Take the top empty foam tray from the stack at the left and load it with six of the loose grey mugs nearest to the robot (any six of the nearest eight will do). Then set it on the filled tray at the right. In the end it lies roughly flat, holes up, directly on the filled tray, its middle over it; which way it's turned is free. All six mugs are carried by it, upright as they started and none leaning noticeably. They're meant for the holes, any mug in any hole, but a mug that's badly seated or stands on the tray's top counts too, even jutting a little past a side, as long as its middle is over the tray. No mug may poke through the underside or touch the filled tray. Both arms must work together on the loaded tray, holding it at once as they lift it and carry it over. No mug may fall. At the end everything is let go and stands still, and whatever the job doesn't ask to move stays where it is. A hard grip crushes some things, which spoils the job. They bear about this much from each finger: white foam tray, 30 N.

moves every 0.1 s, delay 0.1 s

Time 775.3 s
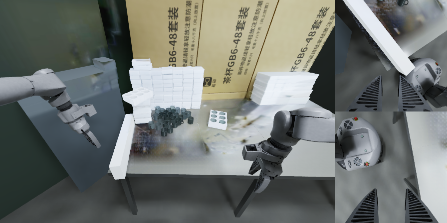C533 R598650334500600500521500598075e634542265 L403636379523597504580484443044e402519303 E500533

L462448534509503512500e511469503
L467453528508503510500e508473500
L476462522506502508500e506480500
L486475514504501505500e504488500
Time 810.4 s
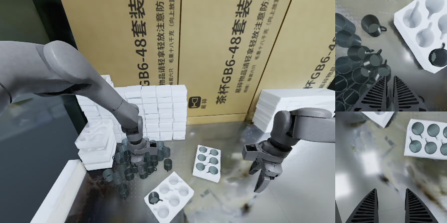C533 R598650333500600500521500598075e633543264 L463677362501600500511499401018e453516321 E500533

L501513499
L502512499
L502510500e495512501
L502508501e494510501
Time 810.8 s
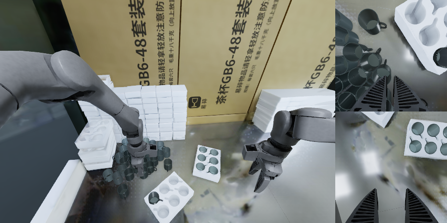C533 R598650333500600500521500598075e633543264 L463682362501600499511499401018e453520321 E500533

L497508499
L498505499499500500495
L500502499499500500495
L501501500500500500493
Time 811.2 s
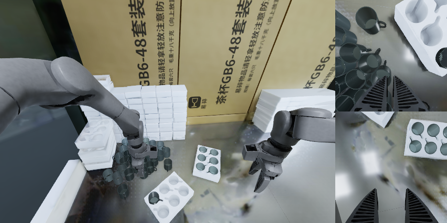C533 R598650333500600500521500598075e633543264 L463684362501600499511499401014e452523322 E500533

L501501500500500500495
L501500500500500500495
L502500500500500500495
L501500500500500500495
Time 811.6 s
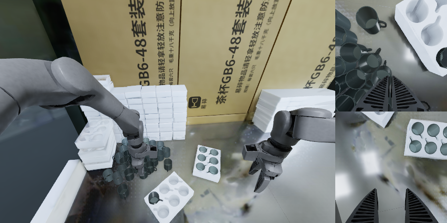C533 R598650333500600500521500598075e633543264 L463684362501600499511499401005e452523322 E500533

L500500500500500500495e494501500
L500496500500500500506e493497500
L497493498
L499487501
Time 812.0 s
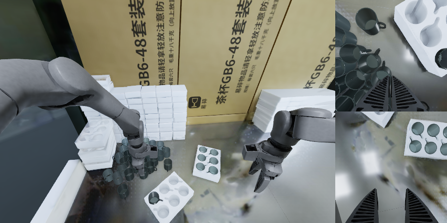C533 R598650333500600500521500598075e633543264 L463683362501600499511499401005e451522322 E500533

L500484502
L500484502
L500490502
L500489502
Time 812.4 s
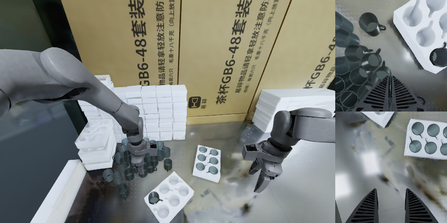C533 R598650333500600500521500598075e633543264 L463678362501600499511499401005e450518321 E500533

L501486501
L500484502
L500489502
L501489502
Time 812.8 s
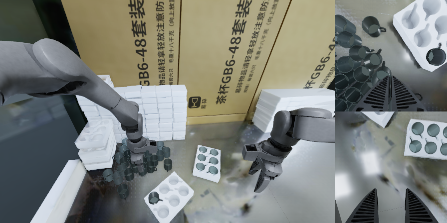C533 R598650333500600500521500598075e633543264 L463674362501600499511499401005e449514321 E500533

L501487501
L501484502
L501489502
L501495502
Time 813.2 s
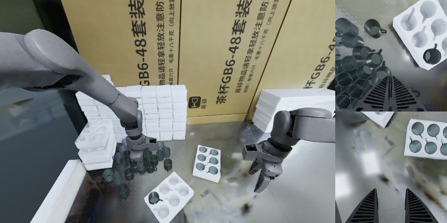C533 R598650333500600500521500598075e633543264 L463669362501600499511499401005e448510320 E500533

L501498501
L501499501
hold
hold
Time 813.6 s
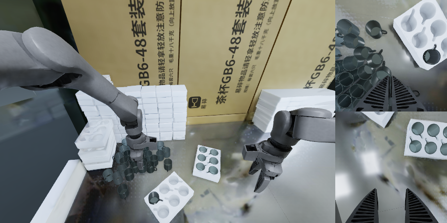C533 R598650333500600500521500598075e633543264 L463668362501600499511499401005e449510320 E500533

hold
L513499500500501500500e508500500
L548496496501503500500e525499500
L585494484502506500500e545498497
L599495467501508500500e555499494
L588497454499508501500e551501491
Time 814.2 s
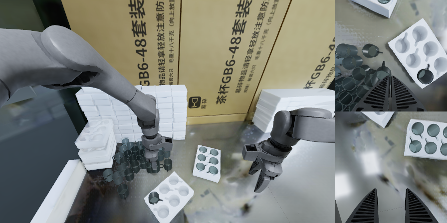C533 R598650333500600500521500598075e633543264 L487666358502600501507501400005e459509319 E500533

L557499462498506502500e536502492
L521501481499504502500e516502496
L503502496
hold
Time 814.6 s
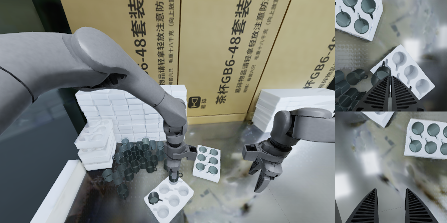C533 R598650333500600500521500598075e633543264 L507665347501600499500499400005e471509317 E500533

hold
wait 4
L500500501500506500500
L499501502500512500500
L501503501499508499500
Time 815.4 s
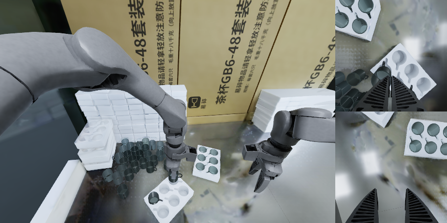C533 R598650333500600500521500598075e633543264 L506665347500600500494500400005e472509316 E500533

L502506500
L501507500
L501507499
L502506501
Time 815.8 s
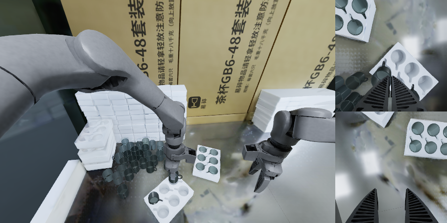C533 R598650333500600500521500598075e633543264 L506667347500600499489499401005e472510317 E500533

L502506501
L501505501
L501504501
L501504501
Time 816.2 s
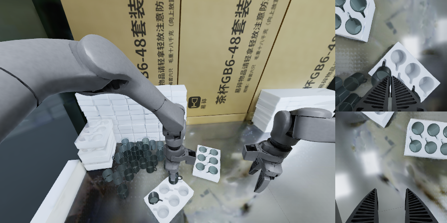C533 R598650333500600500521500598075e633543264 L506669347500600499489499401005e473512317 E500533

L502505501
L502506501
L501507501
L501508501
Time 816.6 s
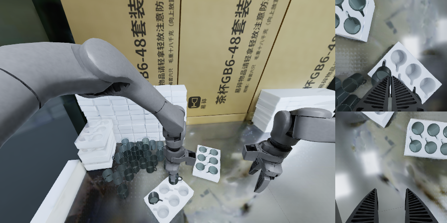C533 R598650333500600500521500598075e633543264 L506671347500600499489499401005e473514317 E500533

L501509501
L502509501
L502509501
L501509500
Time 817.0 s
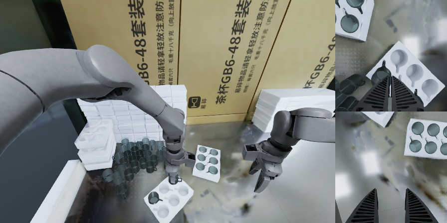C533 R598650333500600500521500598075e633543264 L506674347500600499489499401005e474517317 E500533

L501509500
L501506501
L502505501e496506502
L502505501e496506502
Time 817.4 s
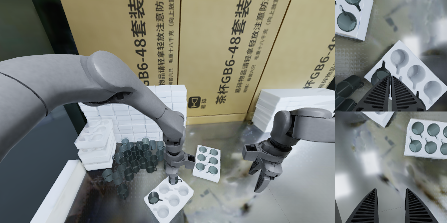C533 R598650333500600500521500598075e633543264 L506677347501600499489499401005e474519317 E500533

L498505499
L498504500
L499502501500500500514
L499501501500500500514
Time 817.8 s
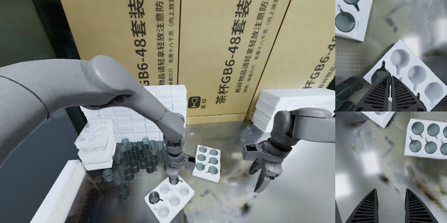C533 R598650333500600500521500598075e633543264 L507679347501600499489499401007e473521318 E500533

L499501501500500500509
hold
hold
hold
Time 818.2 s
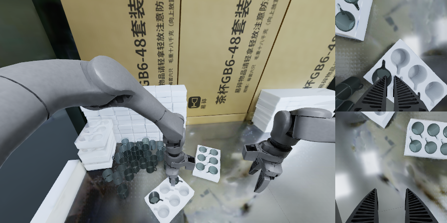C533 R598650333500600500521500598075e633543264 L506679347501600499489499401017e473521318 E500533

hold
L501494500
L500488500
L500485500
L499485500
L499490500
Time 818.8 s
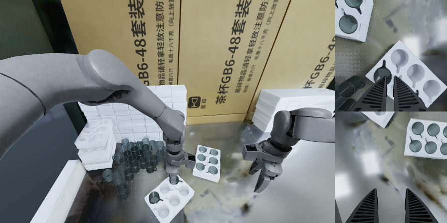C533 R598650333500600500521500598075e633543264 L507675347501600499488499401017e473518318 E500533

L499496500
hold
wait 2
L490502506499497500500e497501501
L466507525499492500500e491505504
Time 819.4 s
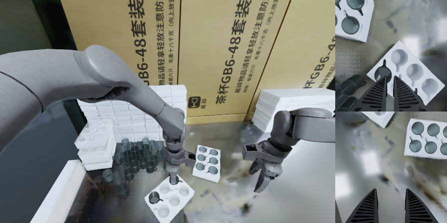C533 R598650333500600500521500598075e633543264 L506674347501600499489499401017e471517318 E500533

L440509547500487500500e483510506
L427506558501485499500e479512507
L429501553501487499500e480512506
L453498536501492499500e486508504
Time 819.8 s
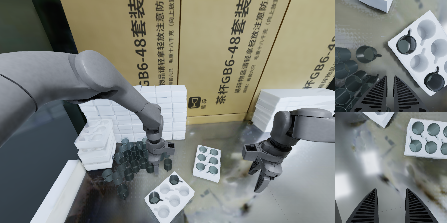C533 R598650333500600500521500598075e633543264 L480677365500600498506498400017e466520320 E500533

L482498516501497499500e493503502
L498500503
hold
hold
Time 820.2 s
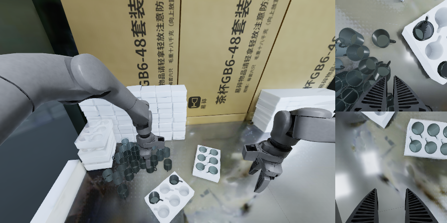C533 R598650333500600500521500598075e633543264 L472676371500600499511499401017e463522321 E500533

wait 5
L500505502
L501510503
L501513501
L501514499
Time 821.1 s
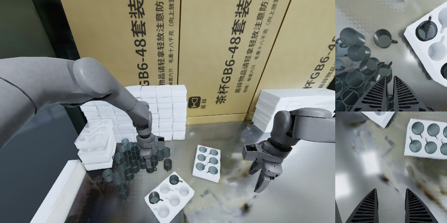C533 R598650333500600500521500598075e633543264 L472678372501600499512499401017e463524321 E500533

L500513498e494511501
L500511498e493510502
L495509497
L497507498
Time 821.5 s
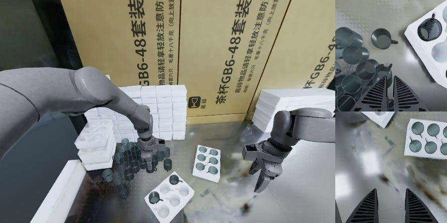C533 R598650333500600500521500598075e633543264 L473682372501600499511499401017e462528321 E500533

L499504499500500500495
L499502499500500500495
L500502500500500500493
L501501500500500500495
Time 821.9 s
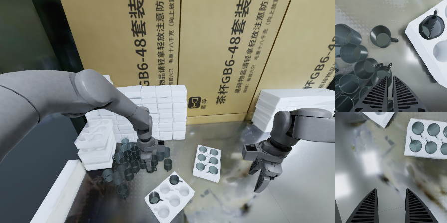C533 R598650333500600500521500598075e633543264 L472684372501600499511499401011e462529321 E500533

L501501500500500500495
L500500500500500500495
hold
hold
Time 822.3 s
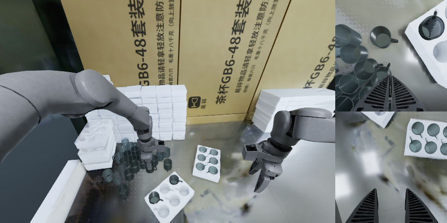C533 R598650333500600500521500598075e633543264 L472684372502600499511499401002e462529321 E500533

L499496500
L499492500500500500506
L499487502
L499485502
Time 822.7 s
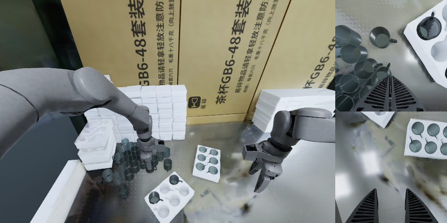C533 R598650333500600500521500598074e633543264 L472682371502600499511499401002e461527321 E500533

L500484502
L500484502
L500484502
L499484501
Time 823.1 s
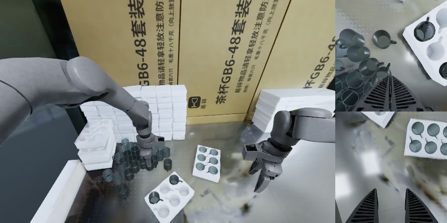C533 R598650333500600500521500598074e633543264 L472676372501600499511499401002e460522321 E500533

L500489500
L500489500
L500487500
L500484501
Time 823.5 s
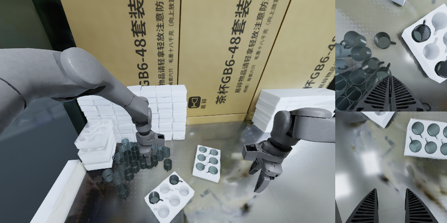C533 R598650333500600500521500598074e633543264 L472672372501600499511499401002e459518321 E500533

L500490501
L500496500
hold
hold
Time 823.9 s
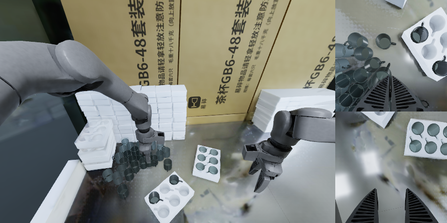C533 R598650333500600500521500598074e633543264 L472668372501600499511499401002e459515320 E500533

hold
hold
L504499498e502499500
L517499493500499498500e506495499
L533498485501498497500e511491497
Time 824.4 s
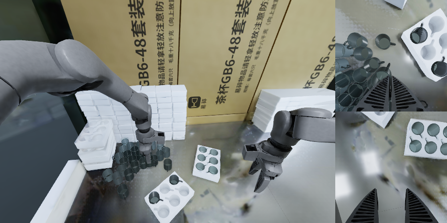C533 R598650333500600500521500598074e633543264 L474668371502600499512499401002e460514320 E500533

L543497476501497496500e515486495
L544496467500497496500e518484494
L540495462500496498500e520482492
L533495458500495500500e521482491
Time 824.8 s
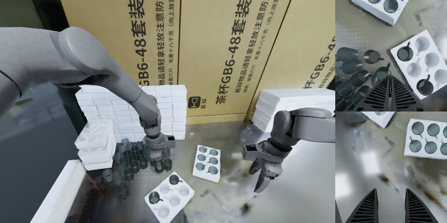C533 R598650333500600500521500598074e633543264 L490667360508600500518499402002e465509318 E500533

L522495455499495502500e520482490
L510496456499495504500e519484490
L501497462500496505500e517487490
L496498471500497505500e513490492
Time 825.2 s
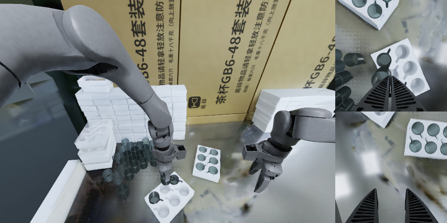C533 R598650333500600500521500598074e633543264 L498666341505600499527498404002e472503314 E500533

L497498483500498503500e508494495
L498499493e504498498
hold
hold
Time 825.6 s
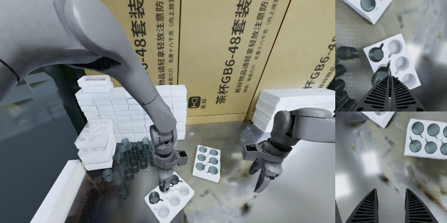C533 R598650333500600500521500598074e633543264 L497665335501600499530499405002e475500312 E500533

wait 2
L501501502500507500500
L501501504500513500500
L501504503500509500500
L501507502
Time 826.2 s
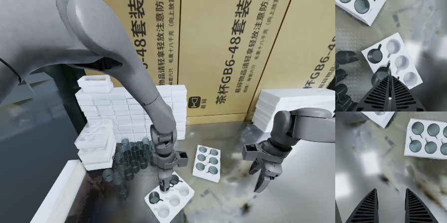C533 R598650333500600500521500598074e633543264 L497665336501600499520499402002e476500312 E500533

L501508500e491509507
L501507499e490509508
L497507499
L498506500
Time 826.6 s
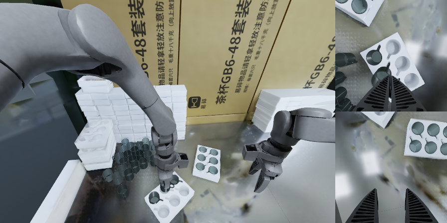C533 R598650333500600500521500598074e633543264 L497668336501600499519499402002e474503314 E500533

L499505501
L499504501
L499505501
L499505501e494507505
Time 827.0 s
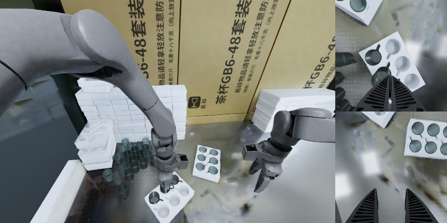C533 R598650333500600500521500598074e633543264 L497670336501600499519499402002e474505314 E500533

L500507501e493508505
L498508500
L498509500
L499509501
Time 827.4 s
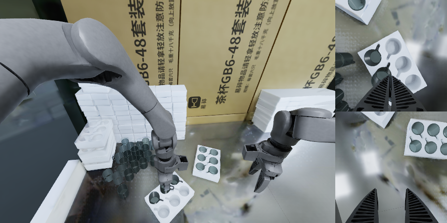C533 R598650333500600500521500598074e633543264 L497672336501600499519499402002e473507316 E500533

L499510501
L500510501
L500510501
L500509501
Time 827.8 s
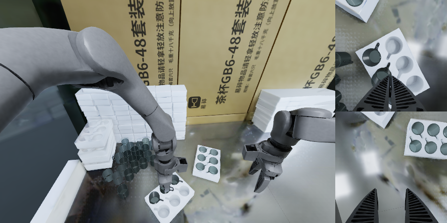C533 R598650333500600500521500598074e633543264 L497675336501600499519499402002e473510316 E500533

L500506500
L501505500e495507503
L501506501e494508504
L498506501
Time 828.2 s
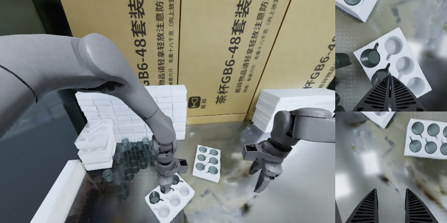C533 R598650333500600500521500598074e633543264 L497678336501600499518499402002e473512317 E500533

L498505500
L498502500500500500516
L498501501500500500516
L499501501500500500510
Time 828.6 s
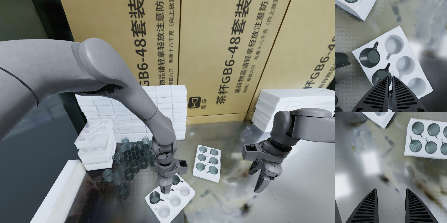C533 R598650333500600500521500598074e633543264 L497679336501600499519499402011e472514317 E500533

hold
hold
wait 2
L499494500
L500488500
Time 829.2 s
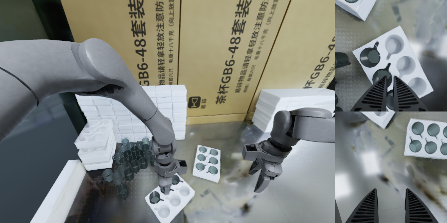C533 R598650333500600500521500598074e633543264 L497679336502600499519499402016e472514317 E500533

L500487500
L500490500
L500492499500500501540
L501493498500500500540
